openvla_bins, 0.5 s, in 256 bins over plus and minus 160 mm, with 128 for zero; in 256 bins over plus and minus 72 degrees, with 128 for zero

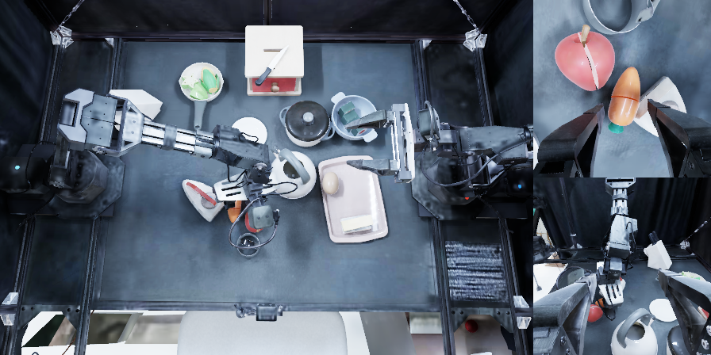R 164 -64 811, -100 -1 1, 1 -97 26, 64. L -72 64 1034, -26 50 83, -91 17 -38, 47. Camera 1058, 0 -28 -96

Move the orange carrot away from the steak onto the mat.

128 128 128 128 128 128 255 126 133 136 128 128 128 182
